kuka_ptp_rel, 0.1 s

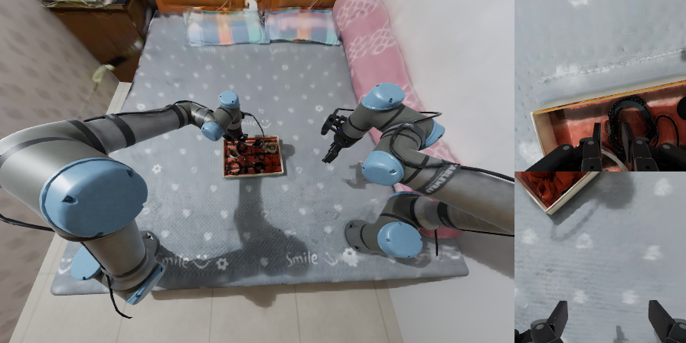R joints -46 -77 -121 -73 91 -9, 359 -353 192, 0 0 -100, 80 -60 0, 87. L joints -119 -126 -87 -59 91 -22, 522 76 38, 0 0 -100, -14 -99 0, 26. Camera 72 -3 766, 35 -4 -94, -5 -100 2

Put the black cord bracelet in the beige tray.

L: PTP_REL {A1 -0.01, A2 0.42, A3 0.23, A4 -0.65, A5 0.00, A6 -0.02}
L: GRIP(26.7)
